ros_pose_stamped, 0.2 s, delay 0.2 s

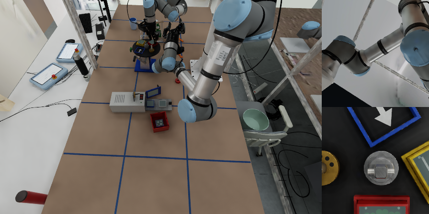R 467 -90 222, -7 1 -100, 67 -74 -5, 56. L 309 96 493, -12 -94 30, 86 -25 -44, 72. Camera 377 1107 1048, 1 -55 -83, -100 -3 1
right_pose: {position: {x: 0.4668, y: -0.0896, z: 0.2219}, orientation: {x: -0.931, y: -0.362, z: 0.033, w: 0.016}}
right_gripper: {position: 0.0560}
left_pose: {position: {x: 0.3087, y: 0.0957, z: 0.4928}, orientation: {x: 0.337, y: 0.484, z: -0.716, w: 0.373}}
left_gripper: {position: 0.0719}

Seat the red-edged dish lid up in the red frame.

right_pose: {position: {x: 0.4659, y: -0.0896, z: 0.2192}, orientation: {x: -0.932, y: -0.362, z: 0.000, w: 0.003}}
right_gripper: {position: 0.0167}
left_pose: {position: {x: 0.3088, y: 0.0957, z: 0.4928}, orientation: {x: 0.337, y: 0.484, z: -0.716, w: 0.373}}
left_gripper: {position: 0.0722}
